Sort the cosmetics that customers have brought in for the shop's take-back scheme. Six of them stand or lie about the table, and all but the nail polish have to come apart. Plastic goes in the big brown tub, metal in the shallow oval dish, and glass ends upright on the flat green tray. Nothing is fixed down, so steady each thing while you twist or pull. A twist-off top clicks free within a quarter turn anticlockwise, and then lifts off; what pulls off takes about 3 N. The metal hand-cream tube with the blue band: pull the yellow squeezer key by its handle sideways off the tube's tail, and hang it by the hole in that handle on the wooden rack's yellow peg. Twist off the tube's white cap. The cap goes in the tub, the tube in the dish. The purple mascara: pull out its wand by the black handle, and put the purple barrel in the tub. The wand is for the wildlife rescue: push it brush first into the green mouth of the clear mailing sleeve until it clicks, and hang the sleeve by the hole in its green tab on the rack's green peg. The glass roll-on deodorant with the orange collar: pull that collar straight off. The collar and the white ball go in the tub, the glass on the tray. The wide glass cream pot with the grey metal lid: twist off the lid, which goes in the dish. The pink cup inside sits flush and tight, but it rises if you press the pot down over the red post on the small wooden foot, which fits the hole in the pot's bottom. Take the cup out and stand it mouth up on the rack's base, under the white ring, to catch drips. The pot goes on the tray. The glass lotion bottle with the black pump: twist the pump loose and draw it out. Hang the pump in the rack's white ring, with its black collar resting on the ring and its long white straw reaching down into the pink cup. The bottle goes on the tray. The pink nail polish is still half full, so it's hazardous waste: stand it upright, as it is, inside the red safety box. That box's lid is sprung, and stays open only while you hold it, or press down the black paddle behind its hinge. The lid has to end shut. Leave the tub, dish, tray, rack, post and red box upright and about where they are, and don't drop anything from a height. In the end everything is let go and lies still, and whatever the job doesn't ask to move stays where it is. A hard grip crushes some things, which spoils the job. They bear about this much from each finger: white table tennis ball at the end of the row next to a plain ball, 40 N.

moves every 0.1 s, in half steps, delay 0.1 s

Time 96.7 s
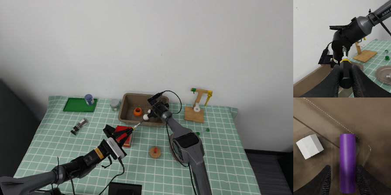C550 R525710401507587549585469543034 L488655336573501568564531430014

hold
hold
R497484490
R497468480
R497434480
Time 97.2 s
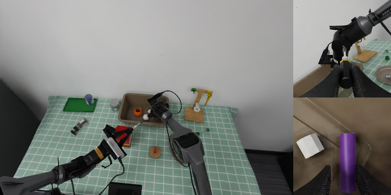C550 R525710400507587548585469544034 L488655336573501568564531430014

R497404484
R509394481502498500500
R516396475502494498500
R539414451508486493500
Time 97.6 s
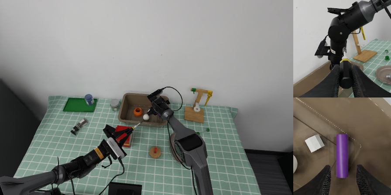C550 R525697398507586550584468543034 L488655336573501568564531430014

R561432428513478487500
R594454409515468479500
R616460406516458473500
R622480415502452466500
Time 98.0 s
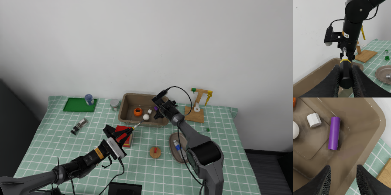C550 R534687385505583555575460553034 L488655336573501568564531430014

R617498426489450461500
R608518444473450460505
R601530455461450461505
R604540463451444459500
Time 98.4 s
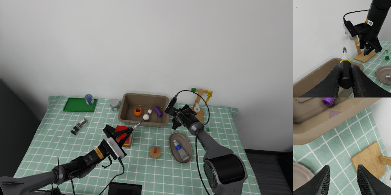C550 R553686374508585551548452573037 L488655336574501568564531430014

R606546468443440460500
R612556472441432462500
R616560474439426464500
R610558474446426472500
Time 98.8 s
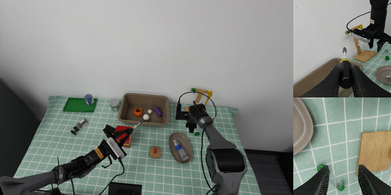C550 R570694371515594529509469595038 L488655336574501568564531430014

R602552475450428475500
R579540478463444485500
R557530482471458490500
R535516485481476493500
